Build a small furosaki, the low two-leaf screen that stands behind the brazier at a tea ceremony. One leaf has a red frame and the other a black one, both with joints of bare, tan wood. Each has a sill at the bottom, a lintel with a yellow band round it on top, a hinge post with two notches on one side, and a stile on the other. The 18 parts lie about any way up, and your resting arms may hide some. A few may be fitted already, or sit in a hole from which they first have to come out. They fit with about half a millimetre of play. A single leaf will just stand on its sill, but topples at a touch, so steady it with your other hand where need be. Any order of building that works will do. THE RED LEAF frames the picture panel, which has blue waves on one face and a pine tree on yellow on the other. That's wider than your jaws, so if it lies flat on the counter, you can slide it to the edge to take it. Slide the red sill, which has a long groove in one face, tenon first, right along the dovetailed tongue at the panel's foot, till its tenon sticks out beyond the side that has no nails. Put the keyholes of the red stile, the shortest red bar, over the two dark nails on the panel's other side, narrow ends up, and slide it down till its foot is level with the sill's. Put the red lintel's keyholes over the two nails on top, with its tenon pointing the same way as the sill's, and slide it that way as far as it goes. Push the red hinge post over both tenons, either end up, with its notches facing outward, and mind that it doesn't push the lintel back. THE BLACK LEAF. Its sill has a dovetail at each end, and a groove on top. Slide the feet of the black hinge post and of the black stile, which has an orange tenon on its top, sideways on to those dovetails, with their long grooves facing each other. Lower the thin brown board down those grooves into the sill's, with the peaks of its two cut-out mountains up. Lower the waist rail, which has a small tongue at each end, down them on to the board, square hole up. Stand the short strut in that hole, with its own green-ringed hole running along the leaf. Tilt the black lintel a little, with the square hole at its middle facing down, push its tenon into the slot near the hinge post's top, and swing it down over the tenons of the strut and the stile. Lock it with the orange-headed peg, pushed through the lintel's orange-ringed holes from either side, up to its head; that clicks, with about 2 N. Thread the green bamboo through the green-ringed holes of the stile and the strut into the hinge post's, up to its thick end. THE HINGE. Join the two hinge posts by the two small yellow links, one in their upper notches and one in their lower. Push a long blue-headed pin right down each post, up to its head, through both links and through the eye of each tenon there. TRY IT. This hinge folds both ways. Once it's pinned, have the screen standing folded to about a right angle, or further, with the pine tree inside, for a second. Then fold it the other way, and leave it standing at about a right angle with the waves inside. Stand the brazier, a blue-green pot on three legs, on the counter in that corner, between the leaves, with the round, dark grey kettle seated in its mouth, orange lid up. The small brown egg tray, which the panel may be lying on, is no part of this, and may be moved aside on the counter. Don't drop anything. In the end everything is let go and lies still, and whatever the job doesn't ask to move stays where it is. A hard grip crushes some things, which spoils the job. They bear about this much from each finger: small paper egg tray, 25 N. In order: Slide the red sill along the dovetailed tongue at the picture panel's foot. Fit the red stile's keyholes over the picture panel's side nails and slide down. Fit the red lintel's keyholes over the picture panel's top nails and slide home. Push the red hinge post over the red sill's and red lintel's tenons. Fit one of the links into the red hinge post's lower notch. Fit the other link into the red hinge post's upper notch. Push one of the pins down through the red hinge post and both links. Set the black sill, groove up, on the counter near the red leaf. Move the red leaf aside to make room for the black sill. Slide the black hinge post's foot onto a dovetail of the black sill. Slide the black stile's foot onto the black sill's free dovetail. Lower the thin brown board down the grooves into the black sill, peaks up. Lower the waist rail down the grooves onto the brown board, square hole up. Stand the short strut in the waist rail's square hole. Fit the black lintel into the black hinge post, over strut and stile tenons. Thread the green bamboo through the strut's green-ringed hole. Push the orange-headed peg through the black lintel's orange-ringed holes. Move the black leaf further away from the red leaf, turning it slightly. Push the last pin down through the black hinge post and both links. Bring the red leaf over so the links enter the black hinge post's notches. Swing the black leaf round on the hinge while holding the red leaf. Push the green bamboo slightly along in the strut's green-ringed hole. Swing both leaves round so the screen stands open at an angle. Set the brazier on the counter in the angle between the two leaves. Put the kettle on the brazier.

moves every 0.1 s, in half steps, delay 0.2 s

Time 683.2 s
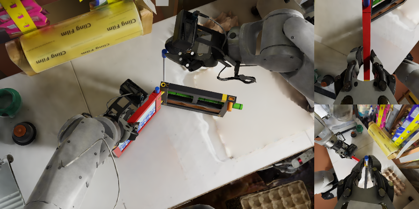C572 R509677341415550517518498598011e617652275 L487732315532586541578501437019e456632227

L507502495
L505502497
L502502498
hold
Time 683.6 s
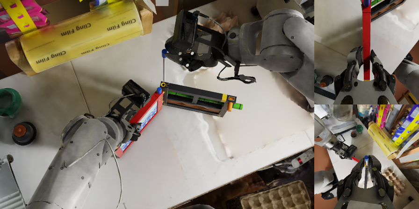C572 R509677341415550517518498598011e617652275 L488732315532586541578501437019e456631227

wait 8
R500506500
R498510500
R498514500498502500490
R500516500
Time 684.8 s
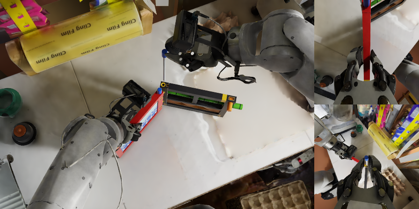C572 R509678341415550517518498598011e618652275 L489732315532586541578501437019e456631227

R500512500
R500506500
hold
hold
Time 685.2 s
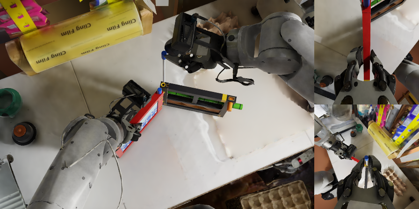C572 R508680341415551517519498598011e618652275 L489732315532586541578501437019e456631227

hold
R500508500
R500514500
R500514500500498502490
R502514500
R502514500
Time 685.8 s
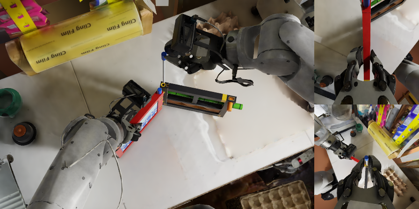C572 R508681341415550517519498598011e618653276 L489732315532586541578501437019e456631227

R500514498500498500490
R500508498
R500504500
hold
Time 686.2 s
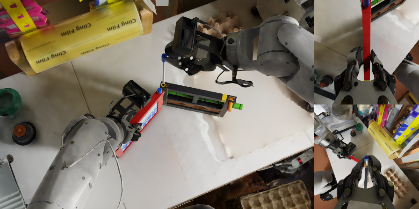C572 R509683341415550516518498598011e619654276 L489732315532586541578501437019e456631227

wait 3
R500506500
R500512498
R500516498
R500516500500500502490
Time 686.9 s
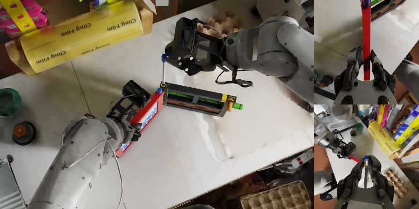C572 R509684341415550516517498598011e619654276 L489732315532586541578501437019e456631227

R500512500
R502512500
R502512500
R502510500
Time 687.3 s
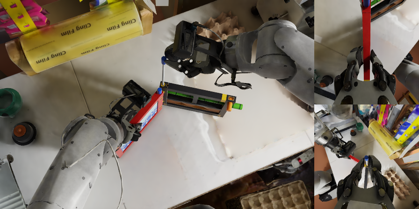C572 R509687341414549516517498599011e619655277 L489732315532586541578501437019e456631227

R500506498
hold
hold
hold
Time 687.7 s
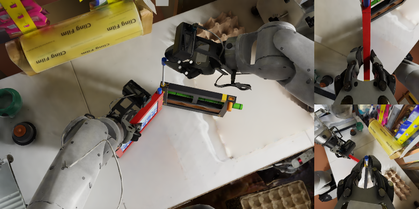C572 R509688341414549516517498599011e620656277 L489732315532586541578501437019e456631227

hold
R500510500
R500518502
R500524500
R500520500
R500516500
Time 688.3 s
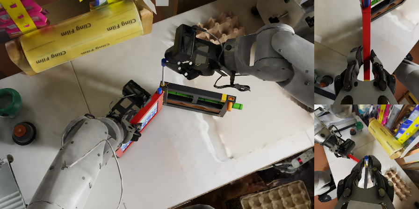C572 R509690341414549516517498598011e620656277 L489732315532586541578501437019e456631227

R500514500
R500516500
R500520500
R500516500
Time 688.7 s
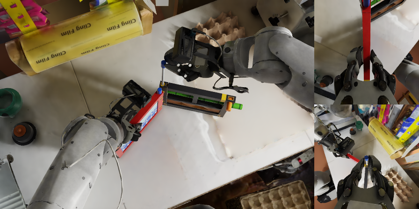C572 R508692341414548516517498598011e620657278 L489732315532586541578501437019e456631227

R500506500
hold
hold
hold
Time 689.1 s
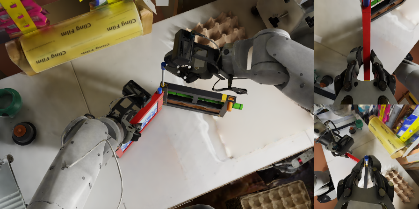C572 R508695341414549516517498598011e620658278 L489732315532586541578501437019e456631227

R500516500500498500490
R500530500
R502538500
R500538500
R500538500
R500538498
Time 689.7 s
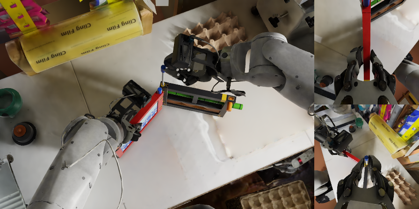C572 R508700341414549515516498599011e620660279 L489732315532586541578501437019e456631227

R500538498
R500538498
R500524500
R500520500
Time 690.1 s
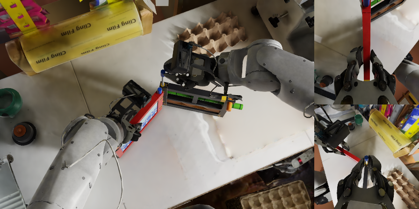C572 R508707341414549515516498599011e621662280 L489732315532586541578501437019e456631227

R500520500
R500522498
R500514498
R500512500
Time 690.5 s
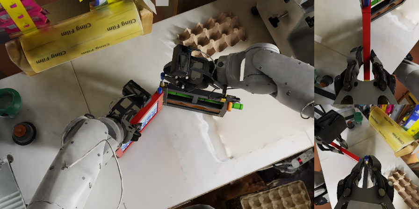C572 R508712341414549515516498599011e620663281 L489732315532586541578501437019e456631227

R500512500
R500514500
R500514500
R500516500
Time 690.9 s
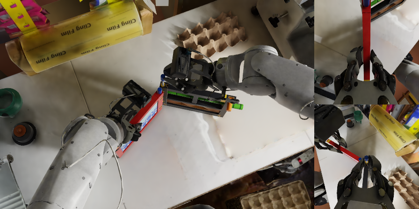C572 R508714341414549515516498599011e620664282 L489732315532586541578501437019e456631227

R500512500
R500506498
hold
hold
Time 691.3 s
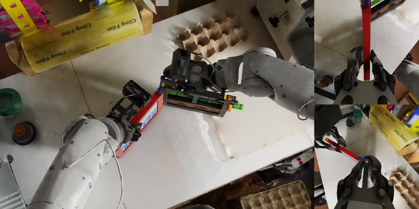C572 R508716341414549515516498599011e620665282 L489732315532586541578501437019e456631227

hold
R500510500
R500520500
R500516500
R500514500
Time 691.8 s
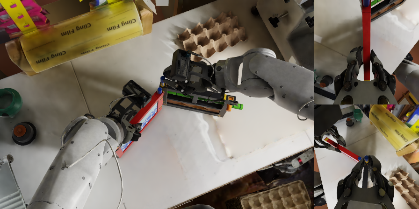C572 R508717341414549515516498599011e620665283 L489732315532586541578501437019e456631227

R500514500
R500518500
R500510500
R500510500
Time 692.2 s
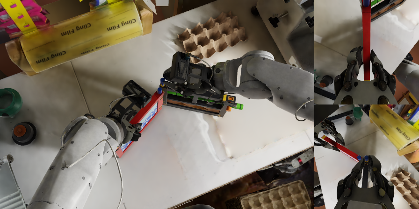C572 R508720341414549515516498599011e620666283 L489732315532586541578501437019e456631227

R500512500
R500514500
R500512500
R500508500
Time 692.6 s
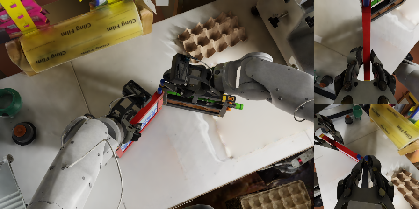C572 R508723341414549515516498599011e620666284 L489732315532586541578501437019e456631227

R502506500
R502506498
R502506498
R502506498
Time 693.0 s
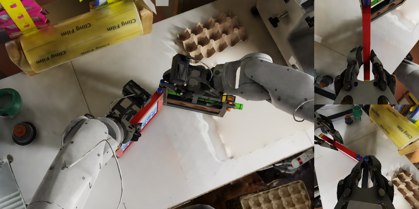C572 R508723341414548515516498599011e620667284 L489732315532586541578501437019e456631227

R502506498
R502506500
R502506500
R502506500
R500506500
R500506500
R502506498
R502506498
R500502500
R500500500
R500500500500500500514
R500500500500500500510
R500500500500500500507
hold
R498496502
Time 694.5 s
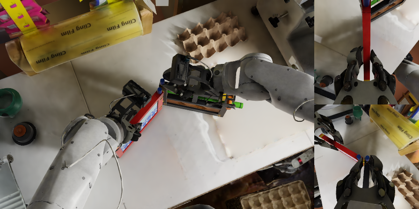C572 R508723341414549515516498599019e620667284 L489732315532586541578501437019e456631227

R498494502
R498494502
R498496500
R498496500
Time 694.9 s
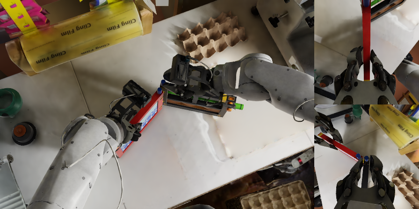C572 R508724341414549515517498599019e620667284 L489732315532586541578501437019e456631227

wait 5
R525486497
R551472493
R555466492500500490480
R546464488499498477480
R540472478499496469491
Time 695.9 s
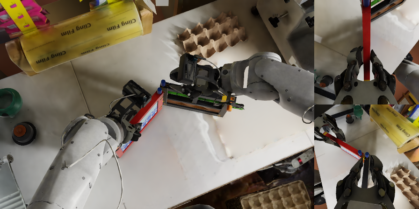C572 R514720340415550515516498599014e624667280 L489732315532586541578501437019e456631227

R541488474498496465500
R542498466496494462500
R540498466498494463500
R542500466498496463500
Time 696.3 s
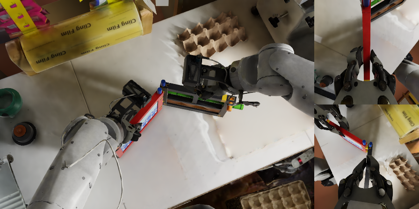C572 R523716335428569511513498599000e625661275 L489732315532586541578501437019e456631227

R542502466496496460500
R537510473496494460500
R531518478498494461500
R519534490497496467500
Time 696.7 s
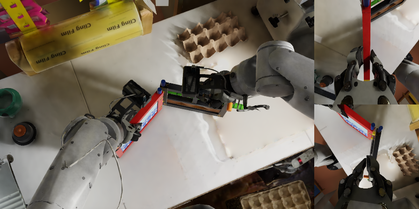C572 R531717327449586506509498600000e621652272 L489732315532586541578501437019e456631227

R507540497497498475500
R504542499498498481500
R504526499498498489500
R504520501
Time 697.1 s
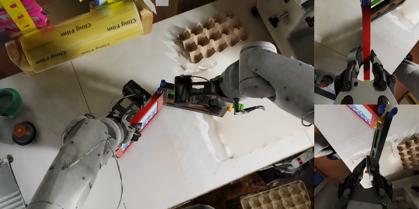C572 R534722325466594504506498600000e613646273 L489732315532586541578501437019e456631227

R502520502
R502522500
R502520498
R504518499
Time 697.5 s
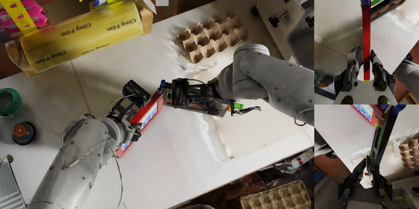C572 R534726325470595503505498600000e611646275 L489732315532586541578501437019e456631227

R504518501
R504518501
R502516498
R502510498
